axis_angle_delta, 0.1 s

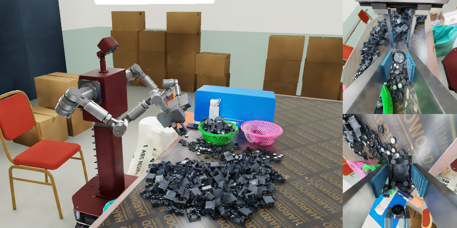R 521 -10 139, 44 36 -82, -87 -7 -50, 40. L 495 61 181, 38 -73 -57, -87 -7 -48, 23. Camera 1034 -1616 863, -32 88 -34, 94 34 0

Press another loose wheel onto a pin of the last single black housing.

right position: 0.6 -0.4 0.3; rotation: 0.26 -0.44 -0.86 1.3; gripper: 0.0
left position: 0.8 -2.3 -1.4; rotation: -0.77 0.64 0.07 0.7; gripper: 0.0
